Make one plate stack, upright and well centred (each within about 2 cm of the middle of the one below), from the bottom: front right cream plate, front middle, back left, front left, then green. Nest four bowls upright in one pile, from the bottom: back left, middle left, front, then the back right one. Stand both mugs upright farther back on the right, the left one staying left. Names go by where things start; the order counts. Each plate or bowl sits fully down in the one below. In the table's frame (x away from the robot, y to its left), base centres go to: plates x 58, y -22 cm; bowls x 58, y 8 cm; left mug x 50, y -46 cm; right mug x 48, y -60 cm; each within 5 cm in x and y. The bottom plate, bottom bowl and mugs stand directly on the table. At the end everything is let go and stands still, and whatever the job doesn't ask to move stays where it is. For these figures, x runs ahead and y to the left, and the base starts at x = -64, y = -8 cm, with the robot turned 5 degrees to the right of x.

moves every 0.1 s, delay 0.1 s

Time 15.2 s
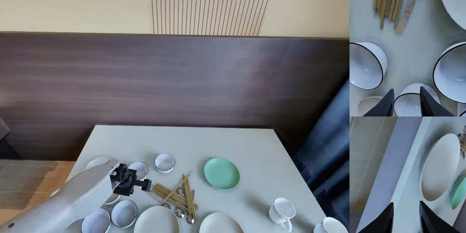C540 R570696264470576558464435567030e663593183 L455686348504597524483525405031e390617248 E500540

B520501501
B520501502
B520501502
B520501502
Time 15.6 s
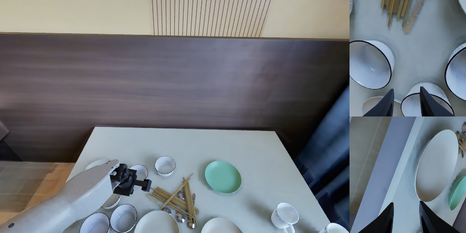C540 R567696260469576558464435567030e660594180 L452687344504597524484525404031e386618244 E500540

B520501502
B521501502
B521501501
B521501501
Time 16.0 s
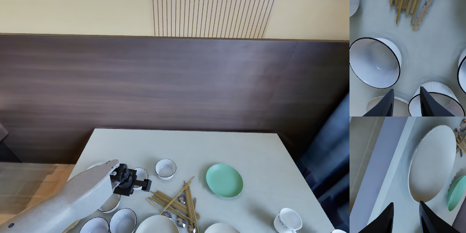C540 R569697264470576558464435567030e662594184 L454688349504597524483525405031e388619249 E500540

B521501502
B515501501
B510501501
B506501500
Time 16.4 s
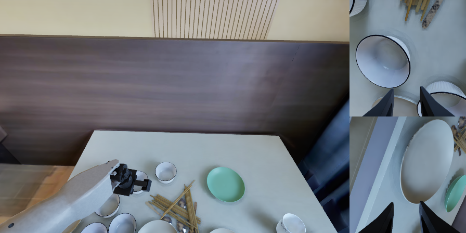C541 R565694263470576558464435567030e658592183 L450685348504597524483525405031e385616248 E500540

hold
hold
hold
E501631
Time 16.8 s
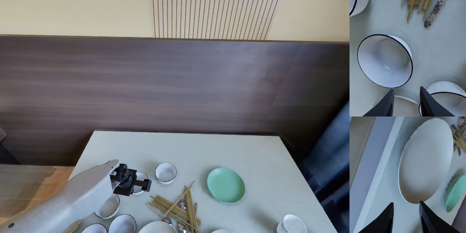C540 R566698263469576557464435567030e658595183 L450689347504597524484525404031e385620247 E500547

E501631
E500591
E501524
hold
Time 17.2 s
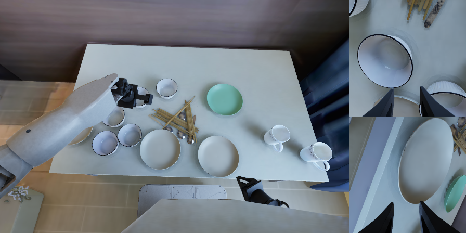C566 R569687260470576558465435568030e660586179 L455678347505597524482525405031e388609248 E500567

hold
R498506502 L500506500
R496513504 L499513501
R491524509 L499527502
R486531515e478535498 L500538501
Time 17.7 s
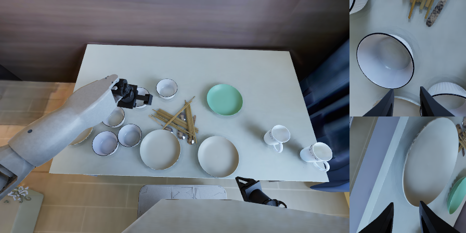C566 R568693261471577557465436568030e657590178 L454682348505597525483526405031e390611248 E500567

R487530519e478535501 L502540501
R489523524 L504535501
R493513520 L504521503
R495506512 L503511502
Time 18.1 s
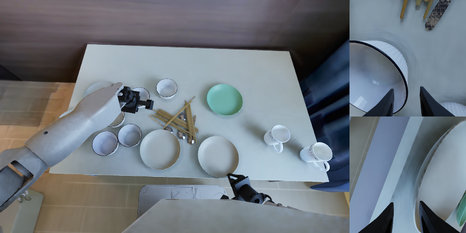C566 R565704267471576558466435568030e651601178 L454696349504597524482524405031e394615248 E500567

R497502504 L501504501
R498500500
hold
R499499499
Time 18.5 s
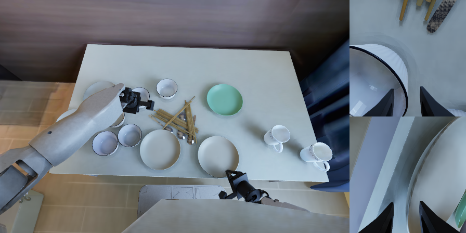C566 R564704268471576558466435568030e649603178 L455697349504597524482524405031e395616248 E500567

R499499499
R499499499
R499498500
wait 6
R500499499499500500470 L500498500499499501469
R500499500499500500470 L500498500499500501469
R500499500500500500484 L501498500500500500483
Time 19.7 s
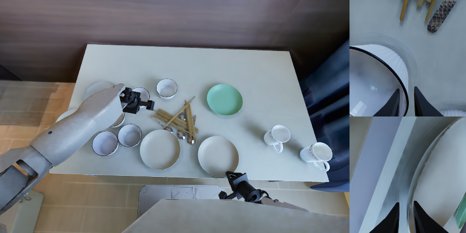C566 R563703269470575559466434567004e649603178 L455697349504597524482524405005e396616248 E500567

R501502497
R502502498
R502502498
R502498498 L499498500
R502494498 L499497500
R500483502 L499492500
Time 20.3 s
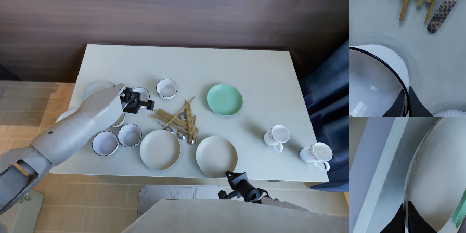C566 R563703269470576558465435567004e650602179 L455697349504597524482524405005e396616248 E500567

R499472506 L500488500
R496463522501503500497 L502481503
R491456538503504501497 L500475507
R486458556505506502497 L499467514
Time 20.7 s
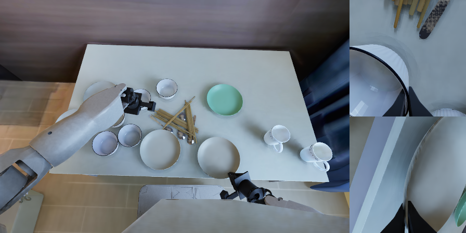C566 R564696271474580554465440572003e651602181 L457694347504598521481522404005e395615249 E500567

R483462567506507503497 L500462518
R481469572505508503497 L502461523
R481472571505508502497 L504462526
R486478550505506502497 L503474519
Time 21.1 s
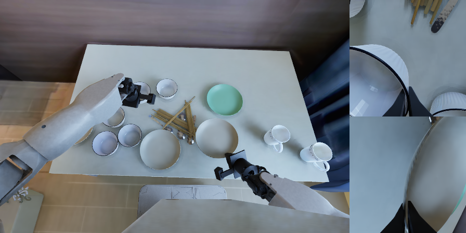C566 R559688293479580556473440575003e645611189 L457683353504598521481521404005e394613253 E500567

R487481550505506502497 L505478523
R491488533503503501497 L504487516
R488488545504505501497 L508483522
R490485536505503502497 L506485517
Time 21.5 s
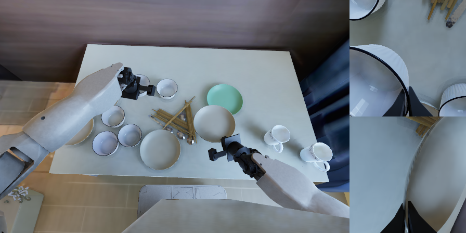C566 R556686306483580558477439576003e637621197 L458678358504598521482522404005e396611257 E500567

R488486550505505502497 L508485525
R487487559504507501497 L509486532
R488488549504506501497 L508488526
R485483556506506502497 L510488530
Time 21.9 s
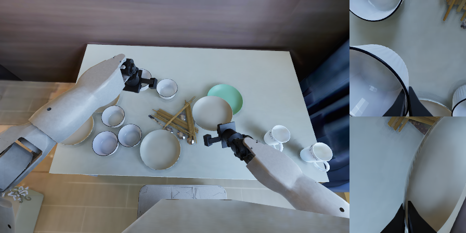C566 R553686322487580559483439578003e629628207 L460675367504598522483522404005e401611264 E500567

R486485561505506501497 L511492534
R486491571503509501497 L512496541
R481483577506509502497 L515495543502501500496
R480482577506508502497 L516500539
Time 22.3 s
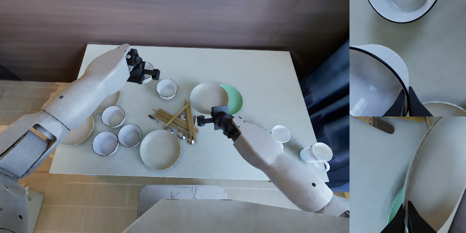C566 R549687343493579560491439579003e616635222 L463676379503598522482522404005e409611272 E500567

R482486573504508501497 L514505537
R483491572504508501497 L511512529
R482494571504508501497 L509514525
R483500565504508501497 L507515518
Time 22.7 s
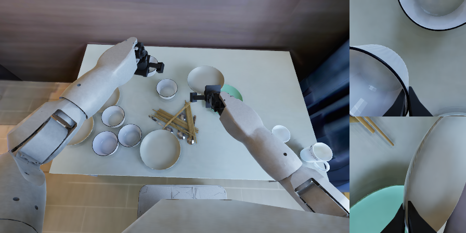C566 R545689368500579561500439579003e599637241 L466682390503597522482523404005e420612279 E500567

R484505560504507501497 L507515514
R487508545504505500497 L505511509
R489509534504503501497 L504507508
R494504520504501501497 L502502506
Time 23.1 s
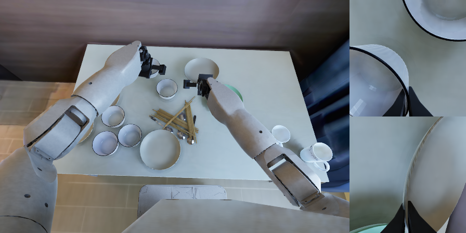C566 R540695385505578562505438578003e585637253 L468690392503598522482522404005e426613282 E500567

R497501511503501501497 L502498505
R500496507 L501496505
R499491508503500500497 L501495504
R497488508504500501497 L502495504
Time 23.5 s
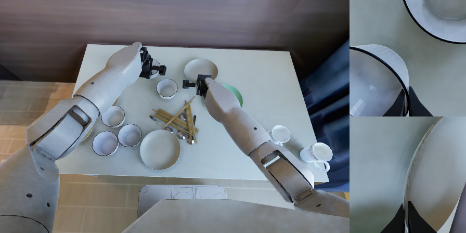C566 R541700385506579561506439579003e582636255 L467691392503598522482522404005e427613282 E500567

R497488508504500501497 L502494504
R497488507504500501497 L502494504
R498489507503500500497 L502495504
R499491505 L502495503
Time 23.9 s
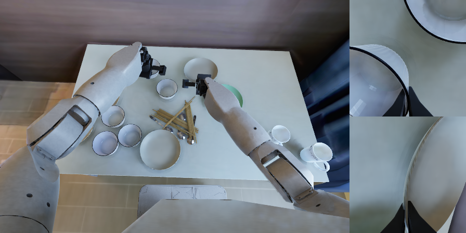C566 R540698386505578562506437578003e582636255 L468690393503597522482523404005e427613282 E500567

R499494503 L501496502
R499496502 L500498501
R500497501
R500498501
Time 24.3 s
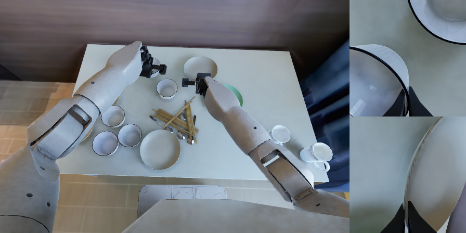C566 R540697387505577563506437577003e582636256 L468690393504597523482523404005e427613282 E500567

R500498501
R500498501
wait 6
R502503499501500502497 L500503500
R504507499502500503497 L500507499
R505514497502500503497 L501513498
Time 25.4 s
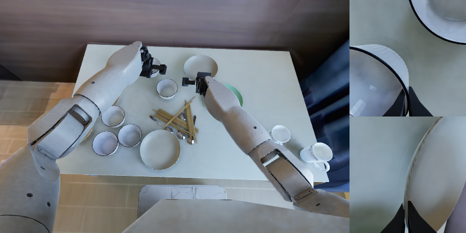C566 R541696389504575566507434575003e582636255 L468691394504597523482524405005e428613282 E500567

R504519495501499503497 L500518497
R501517494 L502516496
R500511495 L502512495
R499504497 L501506495
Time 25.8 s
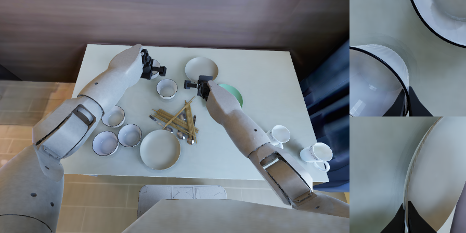C566 R542703387503575566508434575003e581637254 L468695394504597523482524405005e430614283 E500567

R498499500 L500503497
L500501498
L500501498
L500501498
L500501498
L500501498
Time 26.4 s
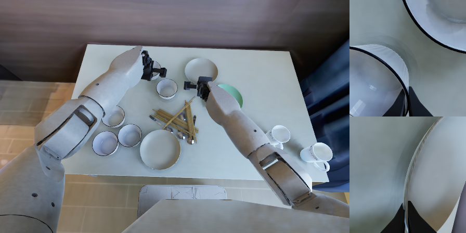C566 R542703387502575566508434575003e581637253 L468696394504597523482524405005e430614282 E500567

L500501498
hold
hold
hold
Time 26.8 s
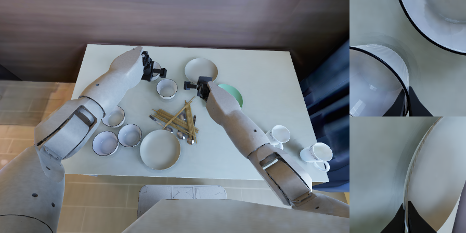C566 R542703387502575566508434575003e581637253 L468696393504597523482523404005e430614282 E500567

hold
hold
R500499500500500500514 L500498500500501500514
R500499500500500500511 L500498500500501500512
R500499500500500500509 L500498500500500500510
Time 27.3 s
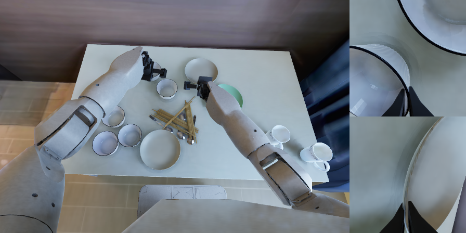C566 R542703387502575566508434574013e581637253 L468696393504597523481524405015e430614282 E500567

hold
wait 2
R499497497 L500497499
R499494495 L500494499
R499485485 L499485496
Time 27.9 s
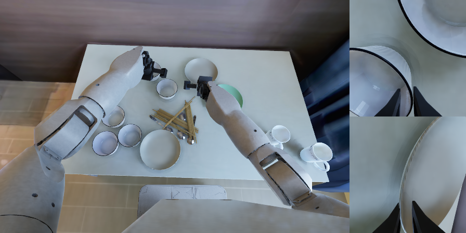C566 R540701387501574567508433574013e583638252 L470695393505597524480524405015e429614282 E500567

R501480476500499500500 L497479493
R500479460500496499500 L487474486500503500500
R497481448499493498500 L480473479500505500500
R492488438499488498500 L470479468499508500500
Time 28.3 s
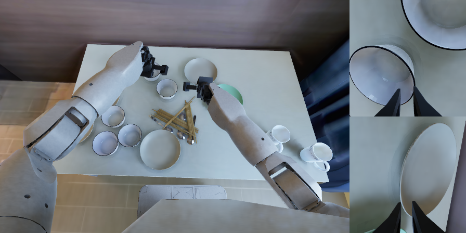C566 R538691375497574567505433574013e591639243 L469684390506597525476526406015e421612278 E500567

R489495434499485498500 L464486461499511501500
R488499431499483498500 L458494456499513501500
R495501456499490499500 L470500469499508501500
R494501457500490499500 L469501467499509501500
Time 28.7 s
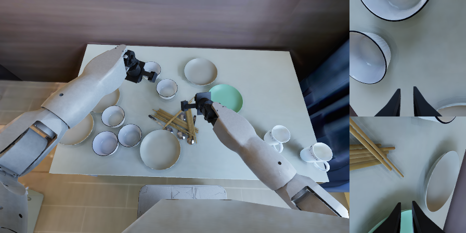C566 R532690351485575564489434574013e604639229 L456680376508597523462524411015e404610268 E500567

R488498448500487499500 L469498462499512500500
R491494461501489499500 L478497470499510499500
R493503453499489498500 L464501466499509501500
R489501446499487498500 L463498462500512501500
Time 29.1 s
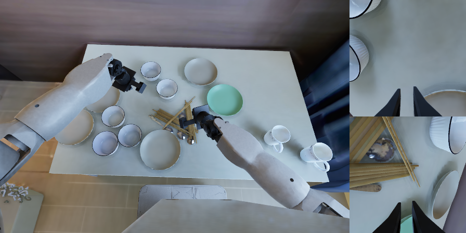C566 R528690336477575562478434572013e612637220 L447679366512597521451524416015e391605259 E500567

R492495461500490499500 L475497469499510500500
R492501456499490499500 L466500466498509501500
R489500447500486498500 L462498460499512501500
R484494435500483499500 L464496453500515500500
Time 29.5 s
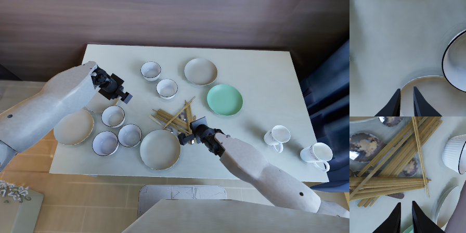C566 R522687318467574558465433566013e618635213 L439677354517596520437526427015e380598250 E500567

R493501455499490499500 L467500466499509501500
R493500457499490499500 L465500465498509502500
R489497449500486498500 L467498460499513500500
R485495439501483499500 L467499456499514500500
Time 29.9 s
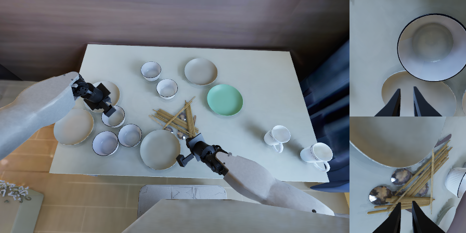C566 R516687299458575551453434558013e625631207 L429676340522596517426527439015e370588239 E500567

R486502435499484499500 L457505456498512503500
R490507450499488499500 L467507467499509502500
R494507465500492499500 L481507476499507500500
R497507483500496499500 L491508487499503500500
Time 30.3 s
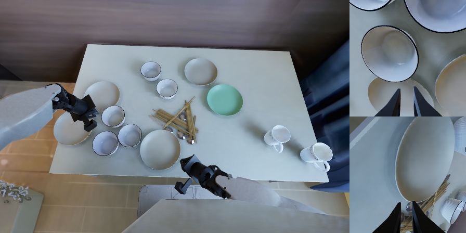C566 R510690277450576541442435550013e630627202 L414678328521597514418525449015e364579231 E500567

R499507492 L497508491
R500504499 L499505496
R501502500e502497503 L499503498
Re503497504 L499502498
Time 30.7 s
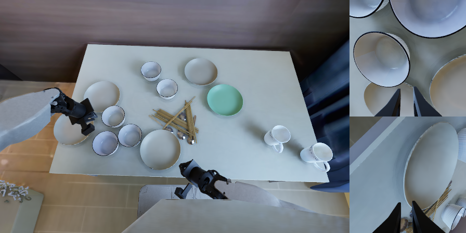C566 R510691275450577540441436549013e630627202 L413679327521597513417524450015e363578230 E500567

R501498501 L500501498
R502499502 L500501498
R502499501
hold
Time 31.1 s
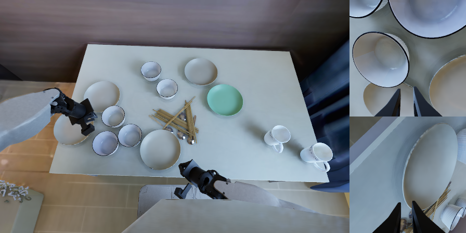C566 R510691275450576541441435548013e631627202 L413680326521597513417524450015e363578230 E500567

hold
hold
hold
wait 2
R498504502500499500517 L501505501500500500515
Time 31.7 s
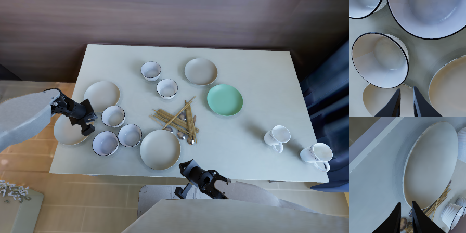C566 R510691275450576541441435549013e630627203 L413680326521597512417524450015e363579230 E500567

R497509504501499500517 L502512501500500500515
R492519510501499500510 L506525501500500500509
R485525512 L510534501
R483523512 L510534502
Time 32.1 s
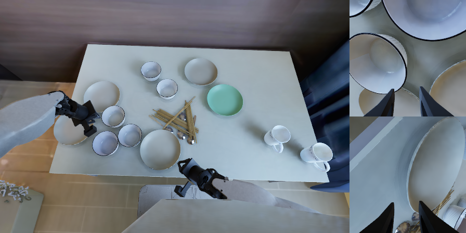C566 R508698278450576541441435548029e628629204 L414688327520597513417524450029e366583232 E500567

R483518512 L510529503
R488511508 L506517504
R492505505 L503509503
R496501501 L501502502
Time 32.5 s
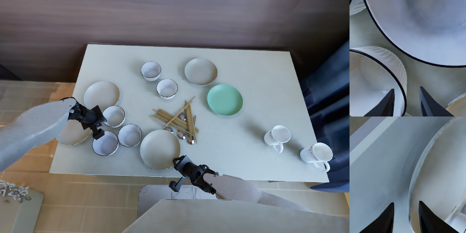C566 R504704282450576541441435548029e622633206 L417697327521597512417524450029e369590234 E500567

R497499499
R498499499
L500498501
hold
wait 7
